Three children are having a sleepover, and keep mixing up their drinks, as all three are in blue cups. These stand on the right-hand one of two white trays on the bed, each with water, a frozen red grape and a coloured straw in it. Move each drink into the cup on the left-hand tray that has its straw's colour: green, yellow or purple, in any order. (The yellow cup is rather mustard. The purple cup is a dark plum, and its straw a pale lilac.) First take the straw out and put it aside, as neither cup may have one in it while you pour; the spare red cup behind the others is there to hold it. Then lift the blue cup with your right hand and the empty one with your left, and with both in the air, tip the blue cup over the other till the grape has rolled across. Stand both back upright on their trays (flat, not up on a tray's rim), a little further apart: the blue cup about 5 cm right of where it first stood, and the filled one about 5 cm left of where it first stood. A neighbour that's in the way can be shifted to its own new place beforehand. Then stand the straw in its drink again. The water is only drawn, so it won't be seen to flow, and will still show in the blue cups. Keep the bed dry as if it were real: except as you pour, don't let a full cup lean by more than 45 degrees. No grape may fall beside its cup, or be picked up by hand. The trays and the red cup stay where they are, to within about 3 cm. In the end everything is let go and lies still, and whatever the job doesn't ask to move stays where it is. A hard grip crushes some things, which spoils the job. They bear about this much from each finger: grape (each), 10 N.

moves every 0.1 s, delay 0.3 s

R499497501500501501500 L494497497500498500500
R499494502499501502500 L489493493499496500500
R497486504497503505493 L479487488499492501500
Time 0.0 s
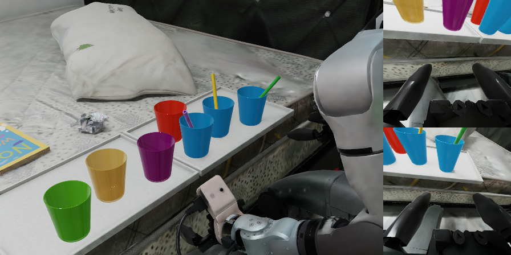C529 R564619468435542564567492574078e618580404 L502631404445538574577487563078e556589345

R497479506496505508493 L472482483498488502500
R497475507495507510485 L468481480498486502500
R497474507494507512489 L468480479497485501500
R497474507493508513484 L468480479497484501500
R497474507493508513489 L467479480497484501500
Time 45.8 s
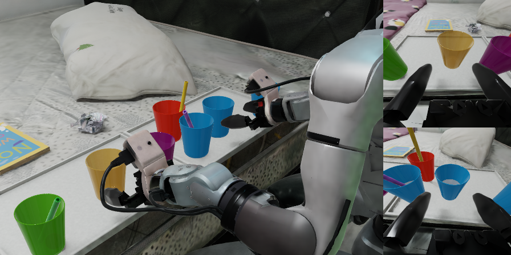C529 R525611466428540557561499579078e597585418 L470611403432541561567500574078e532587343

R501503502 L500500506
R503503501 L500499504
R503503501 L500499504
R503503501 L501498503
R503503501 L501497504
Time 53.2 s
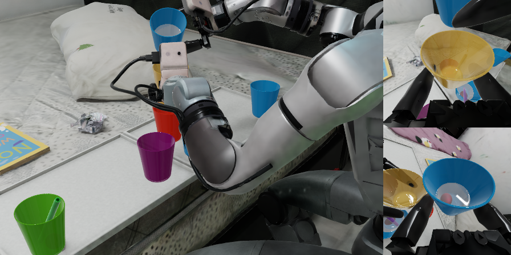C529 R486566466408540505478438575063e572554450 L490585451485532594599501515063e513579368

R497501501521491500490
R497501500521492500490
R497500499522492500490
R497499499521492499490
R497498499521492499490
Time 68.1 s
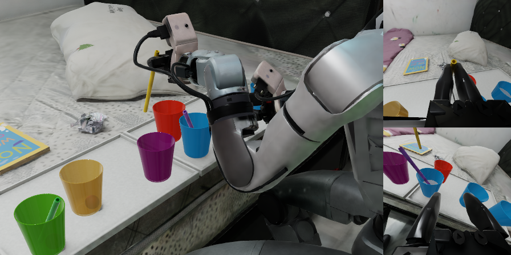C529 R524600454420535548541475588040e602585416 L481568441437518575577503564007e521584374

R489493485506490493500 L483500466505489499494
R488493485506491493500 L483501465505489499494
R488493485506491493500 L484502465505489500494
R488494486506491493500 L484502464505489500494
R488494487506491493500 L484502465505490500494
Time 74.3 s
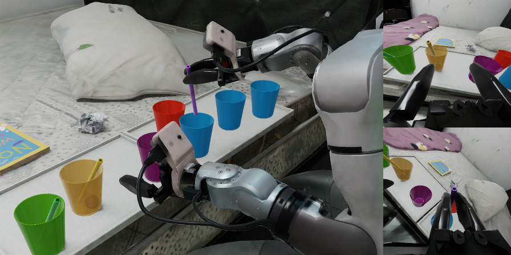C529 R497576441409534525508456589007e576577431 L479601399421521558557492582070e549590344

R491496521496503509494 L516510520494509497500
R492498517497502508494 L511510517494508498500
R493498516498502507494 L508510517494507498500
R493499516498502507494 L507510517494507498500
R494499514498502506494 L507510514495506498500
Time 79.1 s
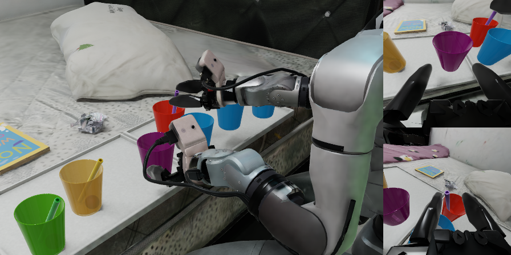C529 R492594458406518530526478594036e578579427 L489612420444541572579500561078e540591350

R531511482491497496526
R530515483490497495518
R526521485490498495517
R522523488491498495509
R515519492493498497500
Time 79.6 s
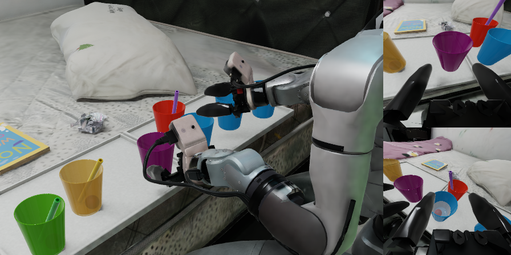C529 R507597452408528526523486596065e591584422 L489612420444541572579500561078e540591350

R509517495494499498500
R505518497495499498500
R506521499495500497500
R505518499495500497500
R501513500496500498500
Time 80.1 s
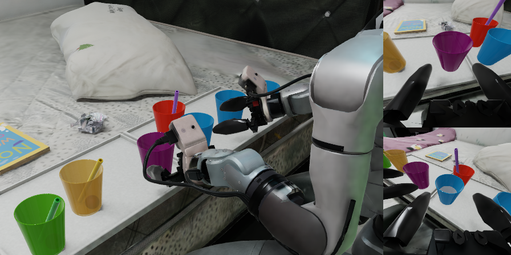C529 R514605449409536521521495598078e597585420 L489612420444541572579500561078e540591350

R498510500497500498500
R496508501
R496508501497501499500
R496508501497501499500
R497507501
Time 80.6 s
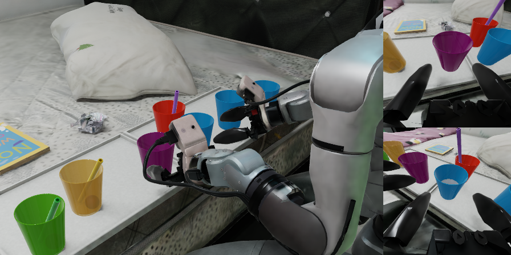C529 R514610449410540519520498598078e597585420 L489612420444541572579500561078e540591350

R499505501
R500503500
hold
hold
hold
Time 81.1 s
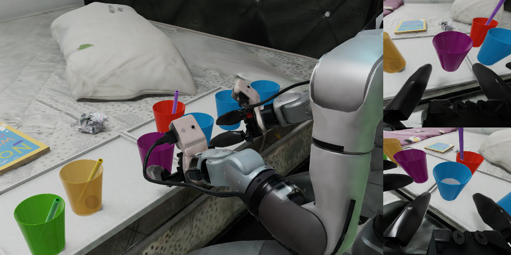C529 R512613449411541518520499598078e594585421 L489612420444541572579500561078e540591350

hold
R497503501
R492505502
R483509503 L497502504
R478513505 L495504508
R478515505 L490509515
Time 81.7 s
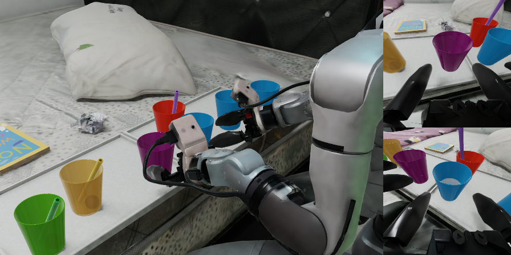C529 R511613449411541518520500598078e593584421 L489612420444541572579500561078e540591351

R482515506 L487512519
R489512504 L486514519
R493509503 L488513516
R497505502500500499470 L492510511
R498501501500500499470 L495507508
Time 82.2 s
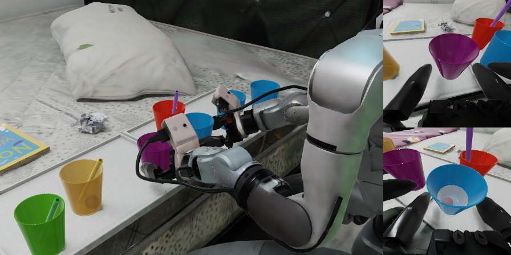C529 R502617450410541517520501598078e583582424 L485614426444541573579499561078e536591356

R500500501500500500482 L498504504499500501470
R500500501501500500484 L500501503499501501470
R500500501501500500484 L501499502500501501482
R500500500501500499484 L501499502500501501485
L500499502500500501485
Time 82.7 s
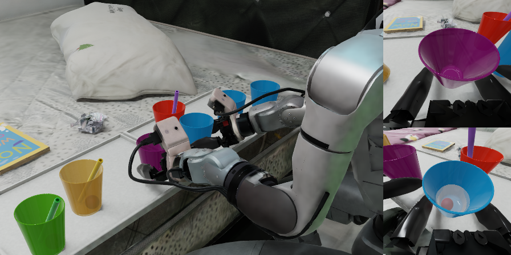C529 R501619451411541518520501598064e581581424 L482618429445542572579499561064e533591361

L500499502500500501485
R501493500
R502486500501498500490
R507474498503496500490 L500494501500501501490
R511465498505494501490 L501489501500502501490
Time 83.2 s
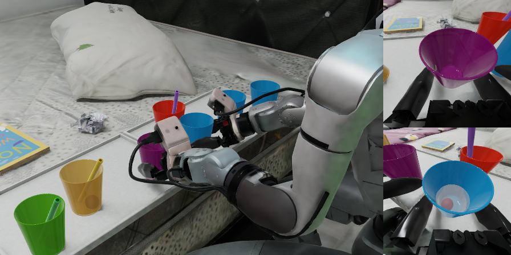C529 R501619451411542518520501598064e582582425 L482618430445542572579500561063e533591361

R514461497507492501490 L505481503501506501490
R515460498509491501490 L509475505502509501490
R511460502510491500490 L517477510503513500490
R506460506511490500490 L524482513503515500490
R500461511513490500490 L528487515503516500490
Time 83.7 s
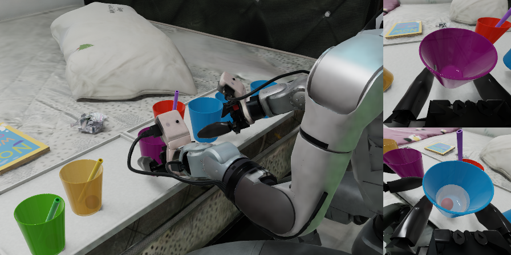C529 R506608452411543516515494599064e588582426 L482613430447540574582502558063e532591360

R497461514514490500490 L529489516503516500490
R494463515514490500490 L529491516503516500490
R494467515513491499490 L526491515503515500490
R496476512510494500490 L519491512503511500490
R496482510508495500490 L516491511503509500490
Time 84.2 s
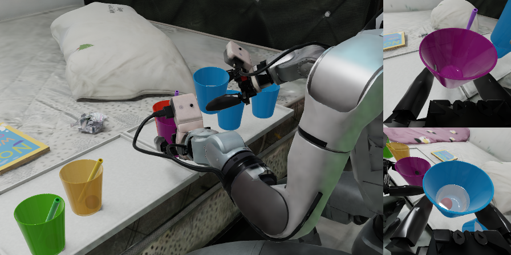C529 R508592456410542509499475597063e591578435 L492606436464537586592502538063e530590358

R494484508508496500490 L514492511503507500490
R493482508509496501490 L513492510503507500490
R494486506508496500490 L511493508503506500490
R497490506505498500490 L507495505502504499490
R496492504504499501490 L505496505
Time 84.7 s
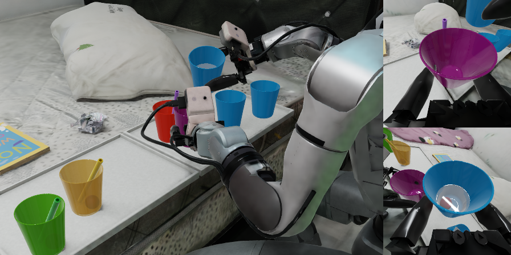C529 R505583459410542506488462592063e589573442 L500604442478534591597502523063e529589359

R496494502503499501490 L505495505501502499490
R494494501504499501490 L505496505
R494494500504499502490 L505495505501502499490
R494495500504499502490 L505495505
R496494502503500502490 L503496504
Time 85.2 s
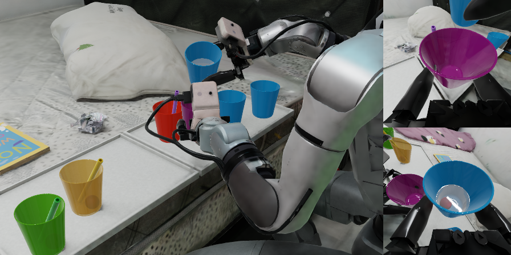C529 R503581459410543505484456588063e587571444 L504602444483532593598501517063e528589360

R498494504 L501497502
R499494504 L500497501
R499493505 L500498500
R499493505 L500498500
R499494505 L500498501
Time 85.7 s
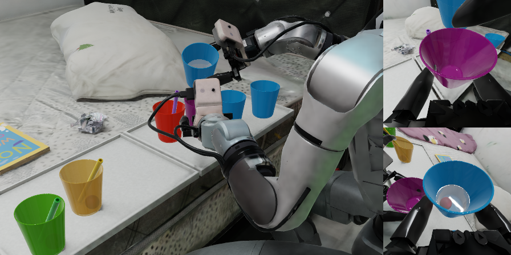C529 R502582458410543504482454587063e586570444 L505601446485532594599501516063e528589361

R499494505
R500495504
R500497502
hold
hold
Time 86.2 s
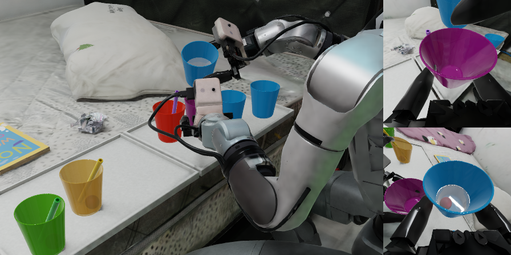C529 R502581459409542504483453587063e586570444 L505601446485532594599500516063e528589362

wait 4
R499502502504498500490
R498503503508496500490
R497505503514494500490
R495506501518492500490
R495505501520491500490
R495504501521491500490
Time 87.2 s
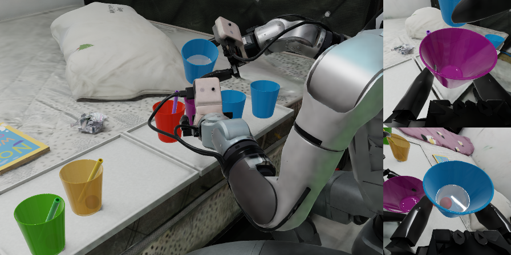C529 R501580460409541506482448583063e586570445 L505601446485532594599500516063e528589362

R495502500521491500490
R495502499521491499490
R496501498520491499490
R496500499520491500490
R496499498520492500490
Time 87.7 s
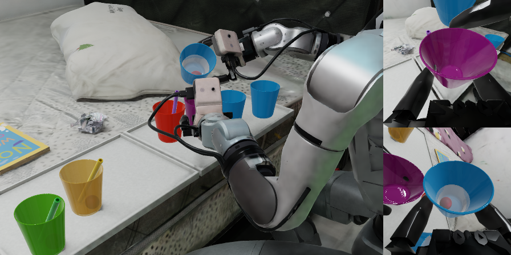C529 R499581461408538506473425561063e587567447 L505601446485532594599500516063e528589362

R496498498521492500490
R497498497521492500490
R497498497521492500490
R498497496521493500490
R498496496521493500490
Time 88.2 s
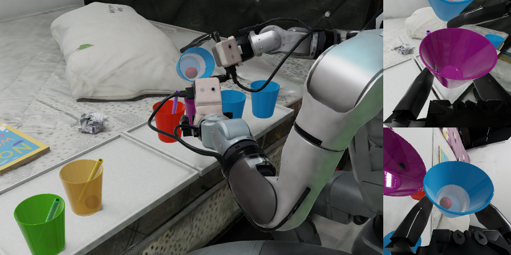C529 R498580460407536505467411531063e586565449 L505601446485532594599500516063e528589362

R498495496521493500490
R497494494520493500490
R498495494520493500490
R498495494521493501490
R499495494521493501490
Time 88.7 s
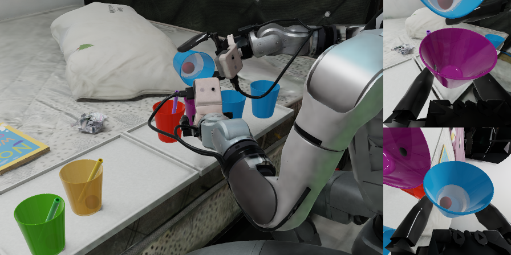C529 R497578458406535505465406497063e586562451 L505601446485532594599500516063e528589362

R499495493521494501490
R499495495519495501490
R499495496517496501490
R499496500511498501490
R500498502505500500490
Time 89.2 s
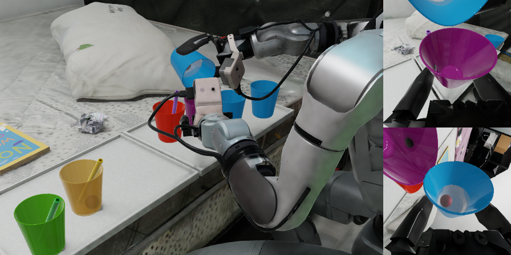C529 R496576454406533504468412465063e586559452 L505601446485532594599500516063e528589362

R500498504
R500498504
R499499504
R499499504
R500499504
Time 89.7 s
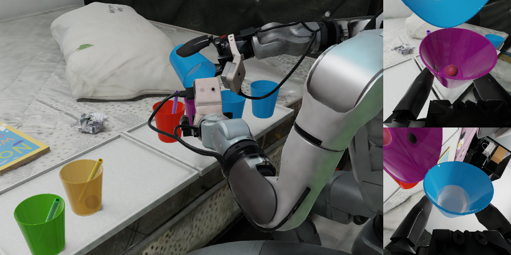C529 R496575452405532504470417453063e586558453 L505601446485532594599500516063e528589362

R500500503
hold
hold
hold
hold
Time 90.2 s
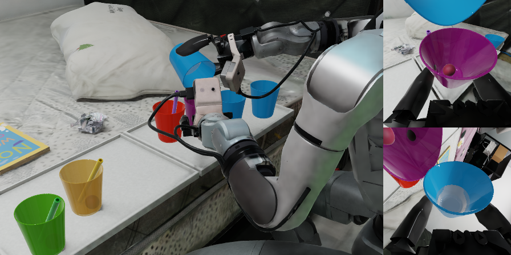C529 R496575453405532505469417453063e586558453 L505601446485532594599500516063e528589362

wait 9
R500500500492502501490
R500500499483505501490
R500500499470509502490 L494500495500499500490
R501501500461512502490 L489500491499497500490
R500500499454515503490 L480502484499491500490
R500499500450516503490 L475505478498486499490
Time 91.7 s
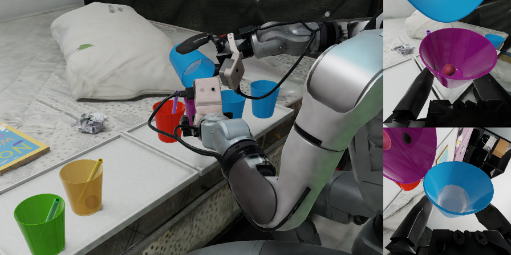C529 R496575454405531506469412465063e586560452 L505601446485532594599500516063e528589361

R501499499448516503490 L470508474497482499490
R501499500448516503490 L469508474497481499490
R501499498451514503490 L468509475497480498490
R501500498454513502490 L469509475497480498490
R502500498462511502490 L468510474497480498490
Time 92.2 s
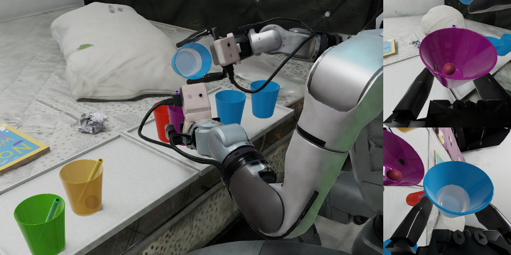C529 R496575454405531507474412539063e585568446 L495602438469533589594501533063e530590358

R501501496469508501490 L469512473497480498490
R506502499480505501490 L470516473497480497490
R510504502487504500490 L471519473496479497490
R515513503488505500490 L477522478497482498490
R516522502485507500490 L483525483497485499490
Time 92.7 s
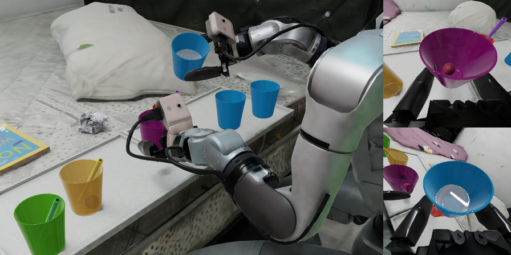C529 R496575455405532507490450586063e582573440 L482605428445537575580500559063e532591358

R514530500484509500490 L489522489498490500490
R510532498486509501490 L493520493498493500490
R507534496487509500490 L497513497498497501490
R506536495488509500490 L499509499
R504536494489509501490 L500505500
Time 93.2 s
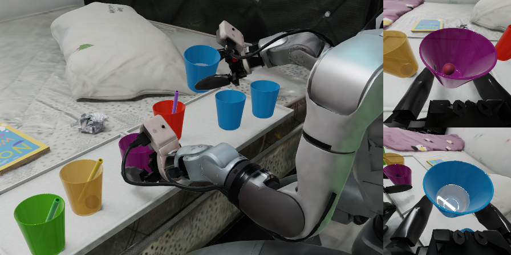C529 R503585459407535514503472596063e586578435 L474614421431541559564499576063e535591360

R503536494490508501490 L501503501
R501536493491507501490 L501501501499500500517
R501536492491507501490 L501501501499500500517
R500534491492506502490 L501501501499500500512
R499531491494504502490
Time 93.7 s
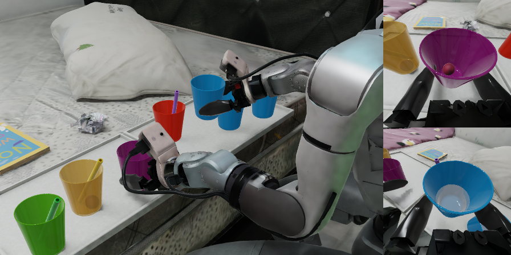C529 R507602461412540524522490597063e587582427 L473617420429541557562499578064e535592361

R497524491496502502490 L506498496500501501500
R496519490 L510495492
R494510490 L519490486502501503500
R493505490500497502490 L524487483502502504500
R494501490500497502490 L529485483504504505489
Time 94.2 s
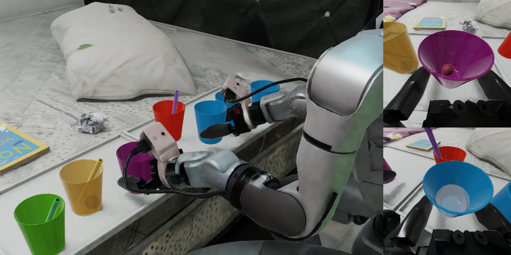C529 R509616461415543530533499594063e585583423 L474617420429541557563500578078e536592359

R495501489499497501490 L530483487506505507489
R496500488499497501516 L529481498508507508480
R496500488500497501516 L529481507508509509485
R495500488500496501511 L524480519508511509480
R495499488500496501500 L521481525507512508486
